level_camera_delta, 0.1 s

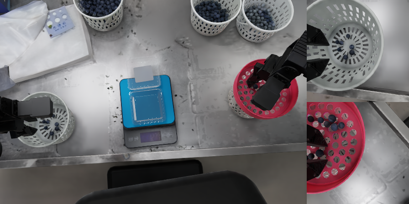R 325 774 221, 0 100 0, -81 0 59, 24. L -380 793 101, -3 100 -3, 13 -2 -99, 25. Camera 919, 0 98 22, 100 0 0

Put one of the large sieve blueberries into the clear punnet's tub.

R500502499499500500489 L519547494498477498498
